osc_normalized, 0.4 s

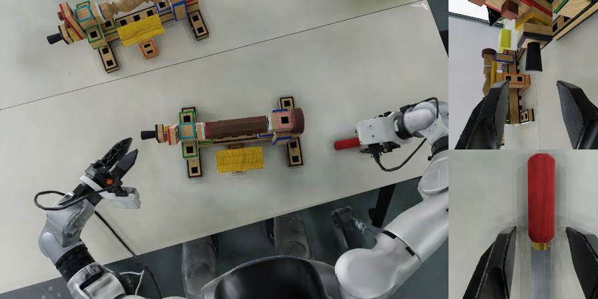R 233 -303 15, 3 42 -91, 100 -4 1, 39. L 310 184 93, 64 -72 -26, -34 3 -94, 40. Camera 146 32 834, 16 -4 -99, -22 -98 0

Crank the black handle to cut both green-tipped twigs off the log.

[-0.005, -0.028, 0.328, 0.000, -0.003, 0.004, 0.04, 0.000, 0.000, 0.000, 0.000, 0.000, 0.000, 0.00]
